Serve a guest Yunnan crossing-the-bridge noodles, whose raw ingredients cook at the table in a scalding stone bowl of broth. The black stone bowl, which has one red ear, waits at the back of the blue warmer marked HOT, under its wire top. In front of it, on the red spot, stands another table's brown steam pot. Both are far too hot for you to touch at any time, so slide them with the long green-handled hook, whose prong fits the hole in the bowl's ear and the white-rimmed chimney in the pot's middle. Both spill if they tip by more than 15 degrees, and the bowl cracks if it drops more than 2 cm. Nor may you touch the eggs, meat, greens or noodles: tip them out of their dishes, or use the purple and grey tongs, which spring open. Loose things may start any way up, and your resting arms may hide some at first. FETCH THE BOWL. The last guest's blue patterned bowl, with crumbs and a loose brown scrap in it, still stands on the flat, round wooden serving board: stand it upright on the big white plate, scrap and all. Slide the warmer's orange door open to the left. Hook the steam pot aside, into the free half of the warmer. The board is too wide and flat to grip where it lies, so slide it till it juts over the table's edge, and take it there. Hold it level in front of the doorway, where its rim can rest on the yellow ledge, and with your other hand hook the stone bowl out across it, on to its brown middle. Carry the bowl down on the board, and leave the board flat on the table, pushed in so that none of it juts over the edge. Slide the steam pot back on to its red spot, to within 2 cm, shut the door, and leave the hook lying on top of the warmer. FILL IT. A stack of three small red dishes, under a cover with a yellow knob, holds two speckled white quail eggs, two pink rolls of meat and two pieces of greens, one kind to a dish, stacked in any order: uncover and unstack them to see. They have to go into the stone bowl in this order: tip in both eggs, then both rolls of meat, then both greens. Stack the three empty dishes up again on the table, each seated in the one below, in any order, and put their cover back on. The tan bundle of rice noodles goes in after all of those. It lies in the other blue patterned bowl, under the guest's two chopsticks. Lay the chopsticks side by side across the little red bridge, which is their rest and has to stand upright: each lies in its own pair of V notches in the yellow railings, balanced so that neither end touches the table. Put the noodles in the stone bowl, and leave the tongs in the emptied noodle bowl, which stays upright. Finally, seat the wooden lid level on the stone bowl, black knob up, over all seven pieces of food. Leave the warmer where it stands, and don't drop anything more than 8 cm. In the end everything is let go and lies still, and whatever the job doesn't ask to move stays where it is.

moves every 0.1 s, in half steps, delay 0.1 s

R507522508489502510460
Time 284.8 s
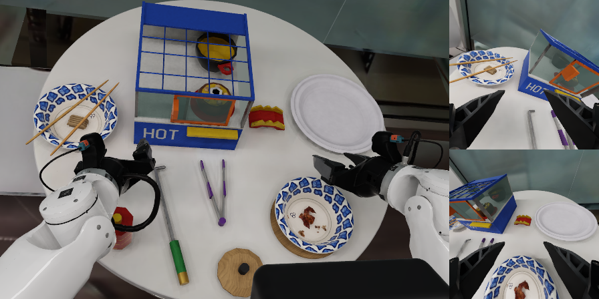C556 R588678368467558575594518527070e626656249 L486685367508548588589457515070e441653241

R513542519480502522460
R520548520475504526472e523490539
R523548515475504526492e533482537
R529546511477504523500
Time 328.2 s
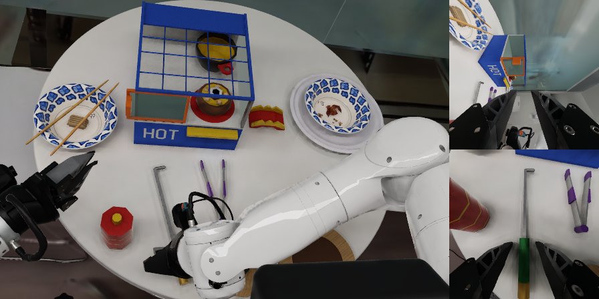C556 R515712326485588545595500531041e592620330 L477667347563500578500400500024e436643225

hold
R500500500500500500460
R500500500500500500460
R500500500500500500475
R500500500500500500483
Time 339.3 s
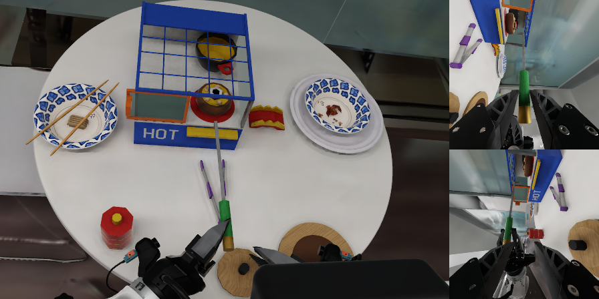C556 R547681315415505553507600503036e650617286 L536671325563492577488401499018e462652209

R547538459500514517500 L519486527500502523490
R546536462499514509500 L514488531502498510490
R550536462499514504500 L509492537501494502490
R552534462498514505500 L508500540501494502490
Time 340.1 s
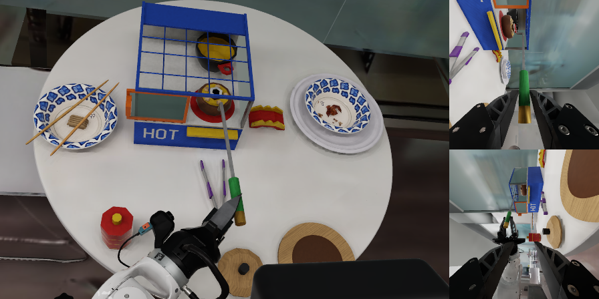C556 R565691302428493569494600503036e647629280 L540669337559500581499400500018e467658215

R534520481498512505500 L511502524
R539522490497512503500 L510500522501494502490
R555526493500520506500 L514502531501490502490
R567534486500524506500 L518498538500490500490
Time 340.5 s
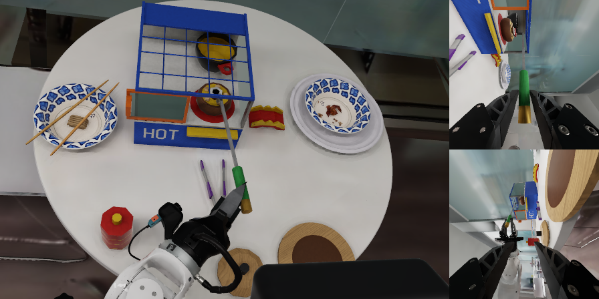C556 R574696297436492576489599502036e647634270 L543669342554500584500400500018e472661218

R544520497499516504500 L513500523
R547524506498516494500 L511500524500494500490
R557532509498520490500 L514504533500490500490
R560536506498520490500 L518500536500490500490
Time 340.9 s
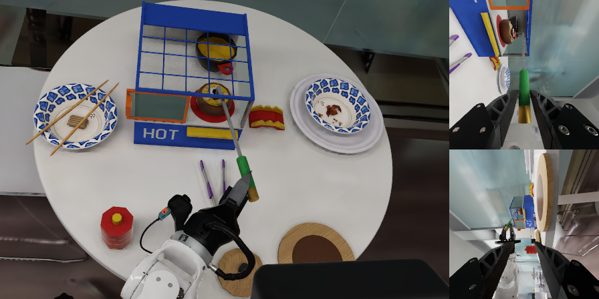C556 R585702297446493584489599502036e646635255 L545669348549500587500400500018e478663222

R538520505498512494500 L512502521
R531516508499510496500 L505500507
R531520510498510494500e493504475
R529520511500508494500e492504473
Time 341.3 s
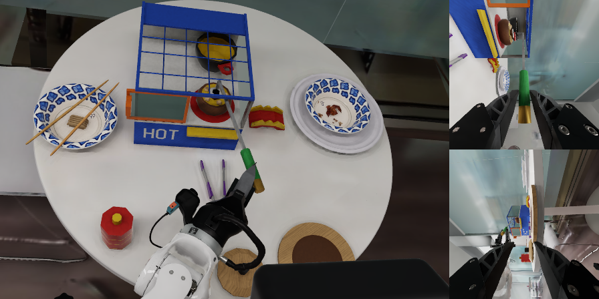C556 R593707298454496589494600501036e645636250 L547669352546500589499400500018e481664224

R525514510500508494500
R520512508499506496500
R515510505499506498500
R513508506e492502479
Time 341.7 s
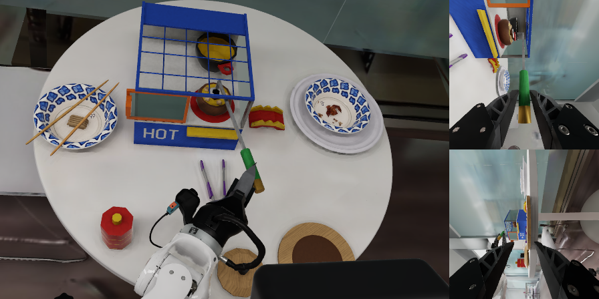C556 R597709299458499591498600500036e644637246 L547669352546500589500400500018e481664224

R513506506501504497500e493500475
R517508505499506496500
R513508506
R510506505499502498500
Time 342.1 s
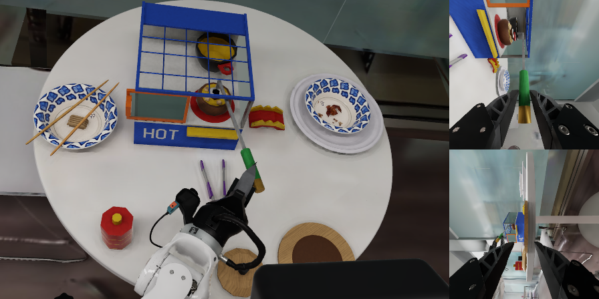C556 R599711300460500592499600500036e643637243 L547669352546500589500400500018e481665224

R508504504e495502485
R503502503e495500485
R505500502
R503500501
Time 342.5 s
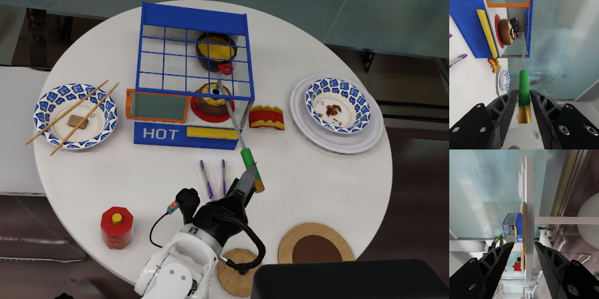C556 R600712300461500592500600500036e642637242 L547669352546500589500400500018e481665224

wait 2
L500502500
L498504501
L498504501
L497504499
L497510499
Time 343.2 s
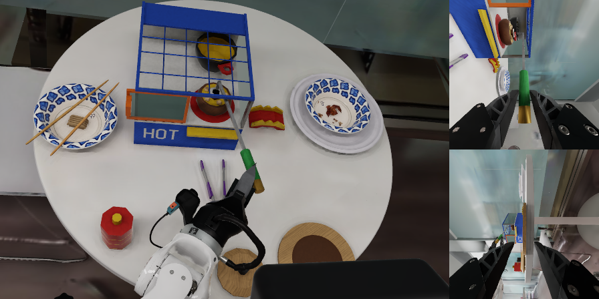C556 R600712300461500592500600500036e642637242 L547670352546500589500400500018e481665224

L498518501
L496522501
L496520501
L496520501
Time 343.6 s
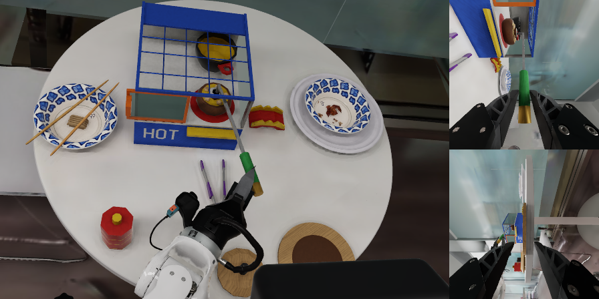C556 R600712300461500592500600500036e642637242 L547673352547500589500400500018e481665225

L496520501
L490512502
L484504504
L480500520500484500490
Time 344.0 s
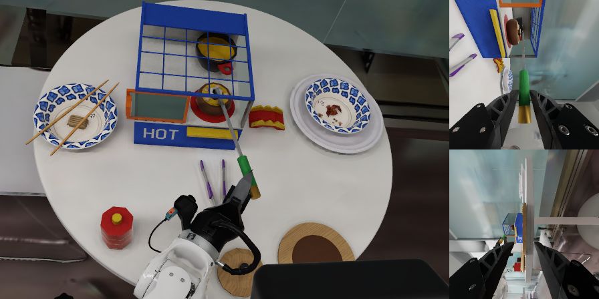C556 R600712300461500592500600500036e642637242 L547676352546500589500400500018e482665225

L478498538502468499490
L482502538500472500490
L483504536500484500490
L475500541500490500490
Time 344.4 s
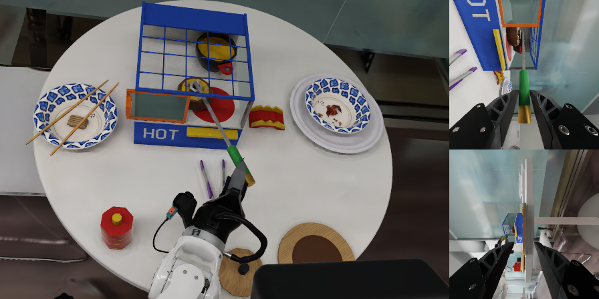C556 R600712300461500592500600500036e642637242 L543676359531500595500400500018e488665226

L469500543500492500490
L471500543500490500490
L473502544500488500490
L478500544500488500490
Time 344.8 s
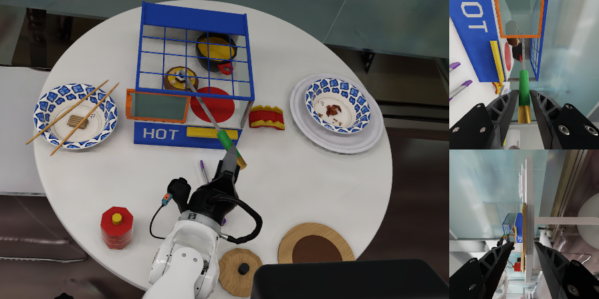C556 R600712300461500592500600500036e642637242 L538676367524500597500400500018e490667232

L479500546500486500490
L482500532500490500490
L487502516
L491500503
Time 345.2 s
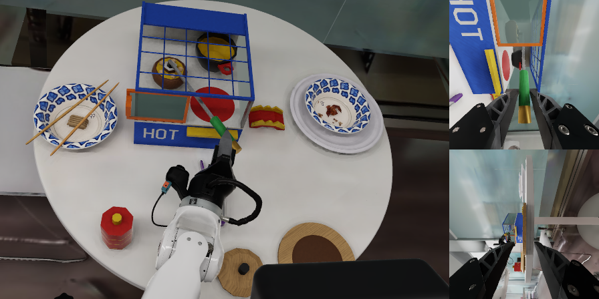C556 R600712300461500592500600500036e642637242 L535676375517500599500400500018e493667237

L497494499
L499486498
L499484496
L501482497
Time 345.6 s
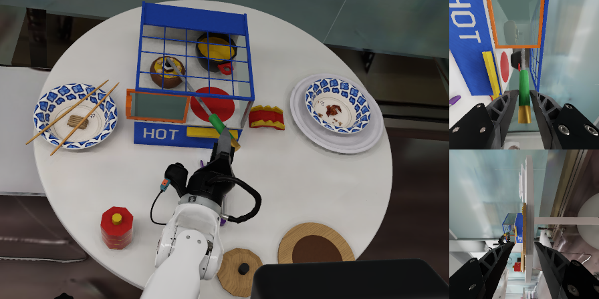C556 R600712300461500592500600500036e642637242 L534674375517500599500400500018e493667237

L501484497
L501482497
L499482498
L504486501
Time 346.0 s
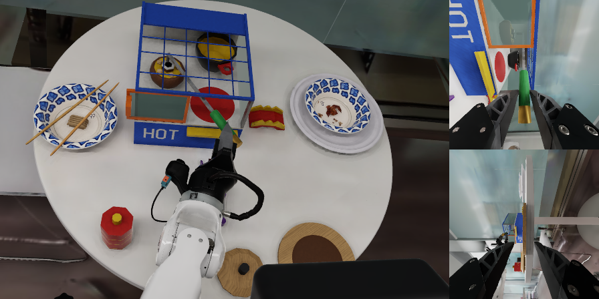C556 R600712300461500592500600500036e642637242 L534670375517500599500400500018e493667237

L511490502
L519494493500514500490
L524496483500528500490
L518498479500532500490
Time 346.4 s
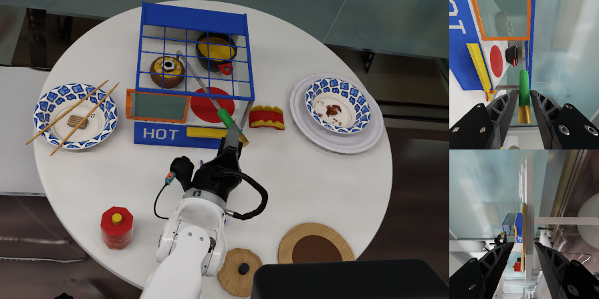C556 R600712300461500592500600500036e642637242 L538669374524500597500400500018e492668237

L513496483502528499490
L505498492502516499490
L504498494500516500490
L507500491500520500490
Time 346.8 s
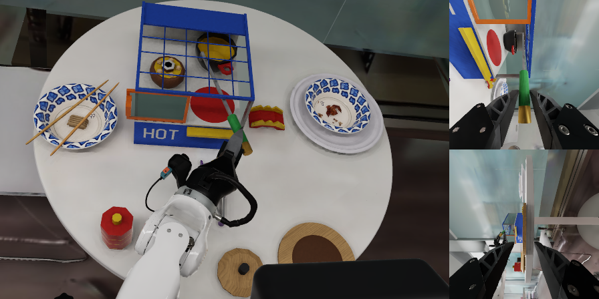C556 R600712300461500592500600500036e642637242 L542669370542500591499400500018e485668238

L502502493501518502490
L505502492501520502490
L506504493500522500490
L502504495500520500490
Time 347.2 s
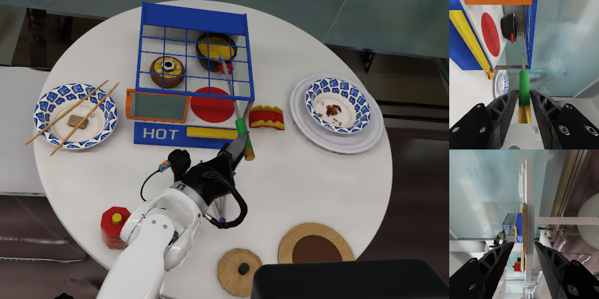C556 R600712300461500592500600500036e642637242 L544669368555500583500400500018e480668241

L497502499500510500490
L494500502
hold
hold
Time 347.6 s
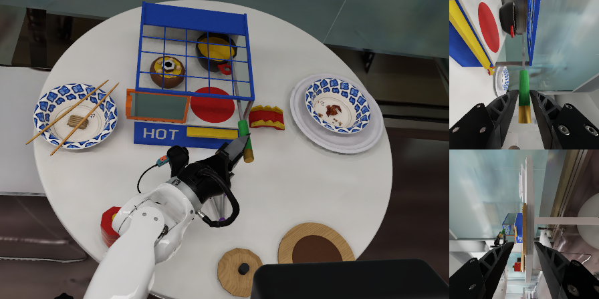C556 R600712300461500592500600500036e642637242 L545669367561500579500400500018e477668243

hold
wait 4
R493500511
R489500521
R486498531
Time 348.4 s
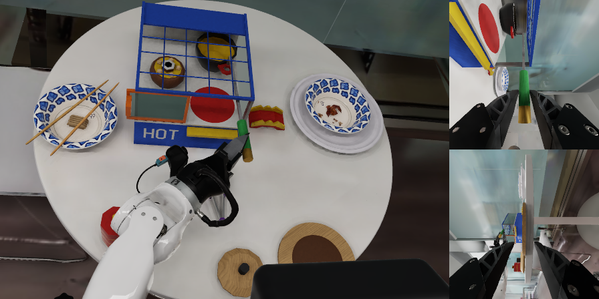C556 R600712301461500592500600499036e642637242 L544669368561500579500400500018e477668243

R488498530
R490498525e494502489
R495498515e494502483
R498498511
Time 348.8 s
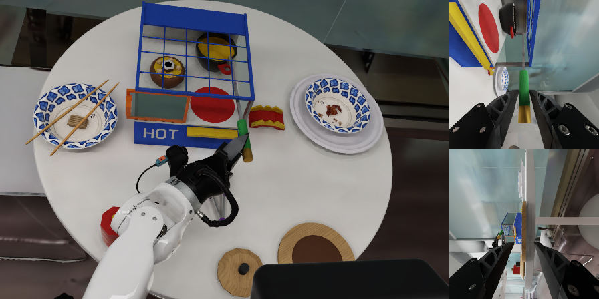C556 R597712306460500592500600500036e642638242 L544669368561500579500400500018e477668243

R495500510
R493500511
R492498514
R492498514
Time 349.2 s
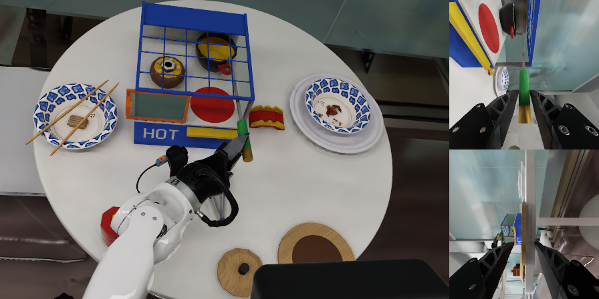C556 R597712308461500592500600500036e641638241 L544669368561500579500400500018e477668243

R494498513e493504488
R497500510e492502484
R499500504
hold
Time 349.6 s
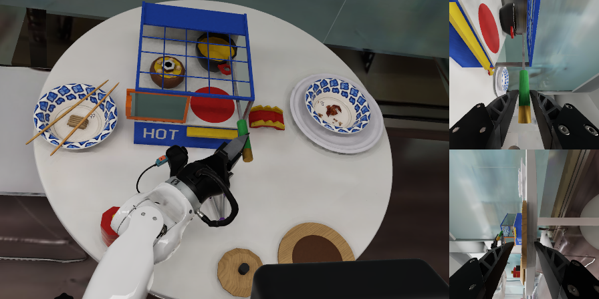C556 R596712310461500592500600500036e640639240 L544669368561500579500400500018e477668243

hold
hold
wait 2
R500500500500500500464
R500500500500500500464
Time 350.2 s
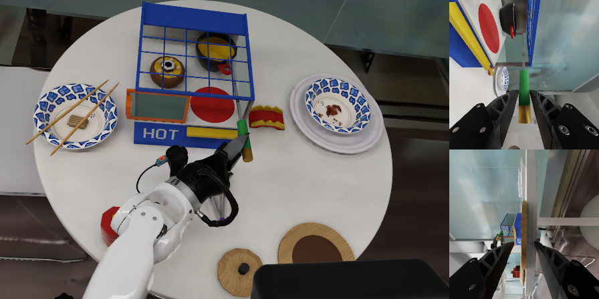C556 R596712310461500592500600500028e640639239 L544669368561500579500400500018e477668243

R500500500500500500479
R500500500500500500493
R500500500500500500493
R500500500500500500493
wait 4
L500508500
L500518500
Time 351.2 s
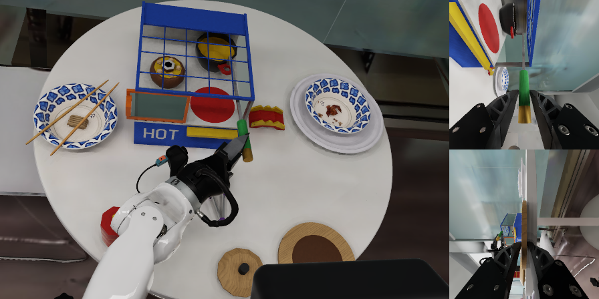C556 R596712310461500592500600500008e640639239 L544669368561500579499400500018e477668244

L502526499
L502526499
L504526499
Re493500486 L504526499
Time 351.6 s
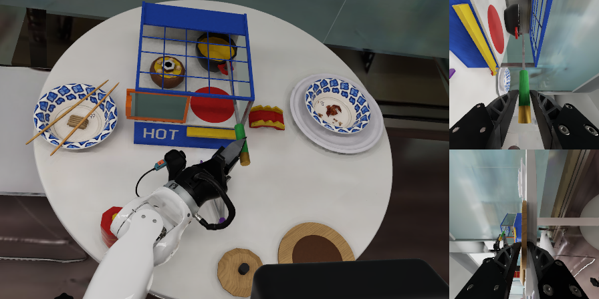C556 R596712310461500592500600500008e640638239 L544674368561499580499400500018e477668244

R500482500e505486483 L500516494
R502464499 L496506489
R486448514 L492502484500502500490
R471442526 L485502482
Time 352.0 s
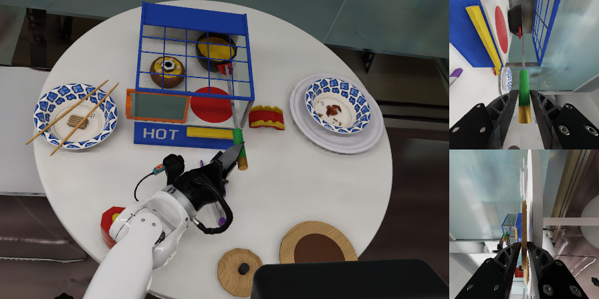C556 R595707310461501592500600499008e642635238 L543676366561500579500400500018e476668243

R464438530 L482500481500504500490
R464448536501496502493 L484500478
R463454545501494502493 L484500480500504500490
R465456551502494499493 L485502478
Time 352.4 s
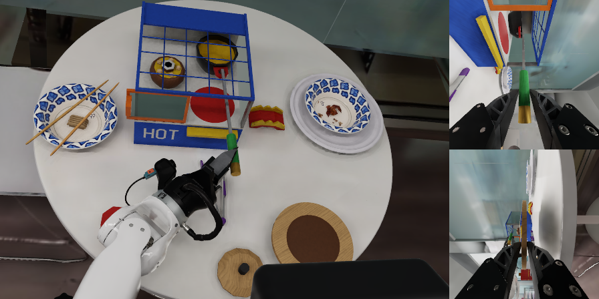C556 R588697317460501591500600499008e646629240 L540676363563499578500400500018e472667240

R466462557502494499493 L485502478
R467468561503492501493 L489502476
R468470563503492501493 L491500476
R465474562502492499493 L495500474
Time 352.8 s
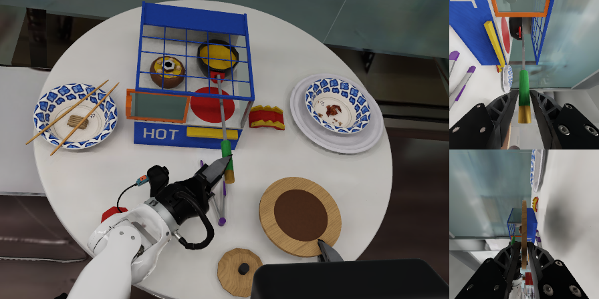C556 R581691328455501589500600499008e648628245 L537676358564499577500400500018e470666236

R463478561503492501493 L497500474
R463480561503492501493 L499502473
R454484555502492499493 L499502473
R448486549503490501493 L500502472
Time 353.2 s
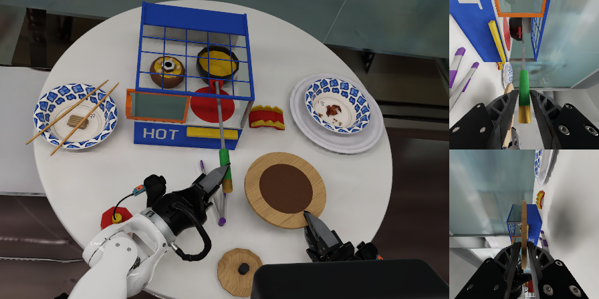C556 R573687341450501587501600499008e648632250 L536676353564499577499400500018e468665232

R451490541501490502493 L499500475
R457496535500480500493 L502502470
R457498528502470499493 L501502463
R459502528502466499493 L502502476
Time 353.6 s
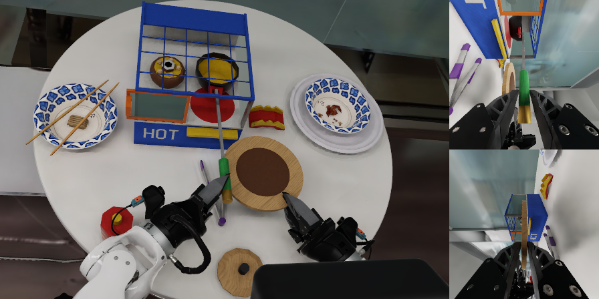C556 R563686348439500579500600499008e645637256 L536676348564499577499400500018e467663227

R456504525500466500493 L503500490
R457504522502468499493
R462504518502474499493
R469506515500480500493 L501504497
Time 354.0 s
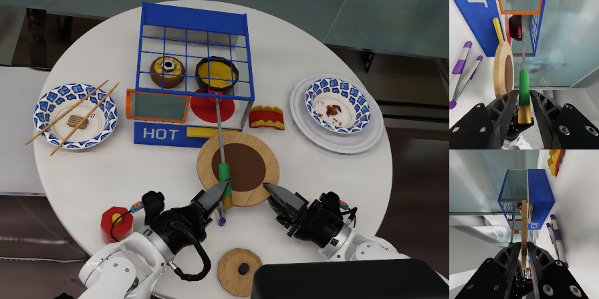C556 R553687352422500562500600500008e642642264 L536676346564499577499400500018e467662225

R474504510500484500493 L501504497
R480504509502486499493
R483504506500488500493
R488502507500492500493
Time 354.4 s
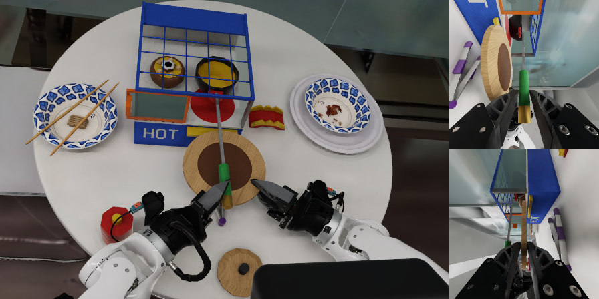C556 R548688354415500552500600500008e639645269 L536676346564499577499400500018e467662225

R489502504500494500493
R489502504500494500493
R489502504500492500493
R489502504500492500493
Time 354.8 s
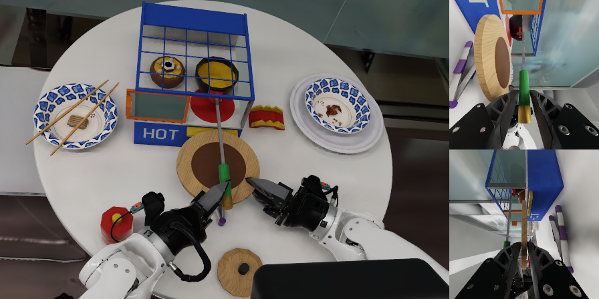C556 R545688354412500547500600499008e638646272 L536676346564499577499400500018e467662225

R495500504
hold
hold
hold
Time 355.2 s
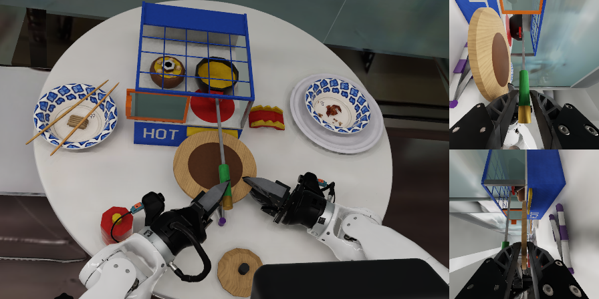C556 R544688355411501545500600499008e637647273 L536676346564499577499400500018e467662225

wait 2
R500500506
R501502515
R500502511
R499502509
R497504510
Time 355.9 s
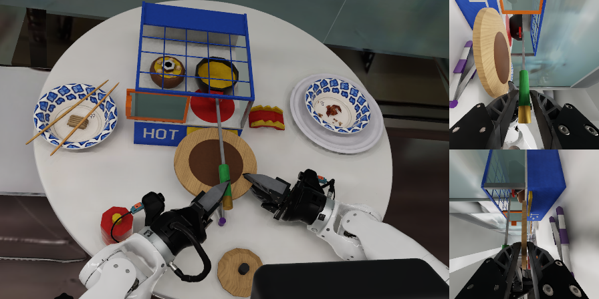C556 R544689357411500545500600499008e636648275 L536676346564499577499400500018e467662225

R500502511
R499506504
R499510503
R498512501
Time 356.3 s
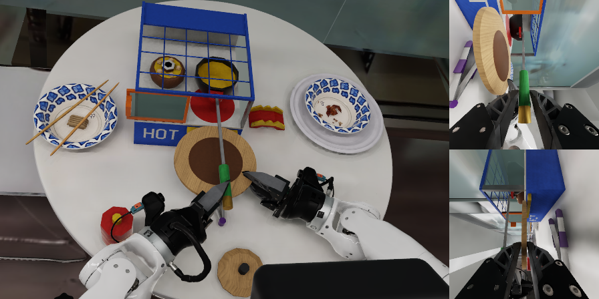C556 R544689358411500545500600500008e635649275 L536676346564499577499400500018e467662225

R500506500
hold
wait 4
L501500491
L500500483
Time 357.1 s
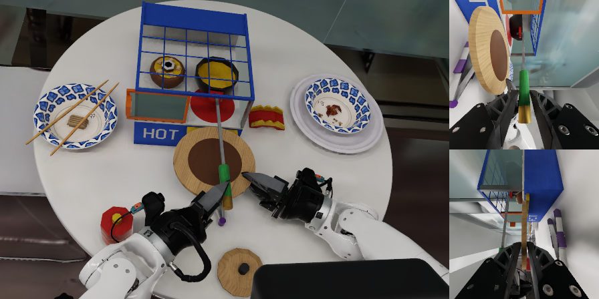C556 R544690358411500545500600500008e634649276 L536677345564500577499400500018e467662224

L500498470
L499496462
L498498458500504500490
L494498460
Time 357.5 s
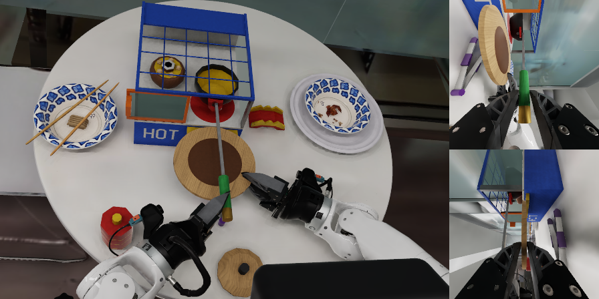C556 R544690358411500545500600500008e634649276 L536677339564500577499400500018e465660220

L490498461501506502490
L488498462501506502490
L486498462500506500490
L490498461500506500490
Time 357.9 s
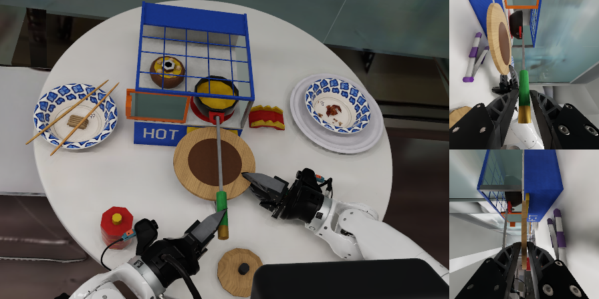C556 R544690358411500545500600500008e634649276 L535677330567500574500400500018e461655215

L488498462500506500490
L490498461500506500490
L488498462500506500490
L490498461500506500490
